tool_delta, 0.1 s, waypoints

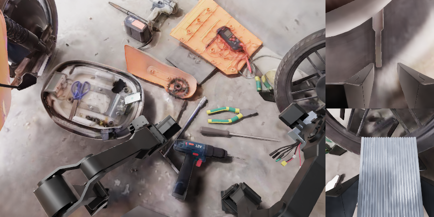R 441 670 174, 41 84 36, 66 0 -75, 60. L -56 835 195, -9 92 37, 86 -12 50, 29. Camera 853, -1 94 34, 100 1 0

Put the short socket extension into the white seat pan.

R500500500500500501459 L505495501503500500499
